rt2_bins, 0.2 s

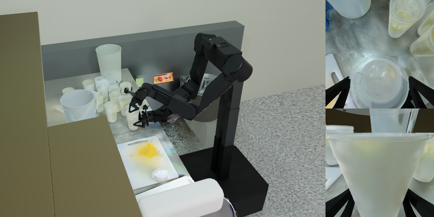R 540 -118 55, 100 4 0, 4 -100 0, 69. L 544 -117 171, 48 -25 -84, -46 -89 0, 91. Camera 908 1489 1279, -28 -78 -56, -94 34 0

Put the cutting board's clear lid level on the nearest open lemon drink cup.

0 128 128 128 128 128 128 90 128 128 127 127 129 129 35
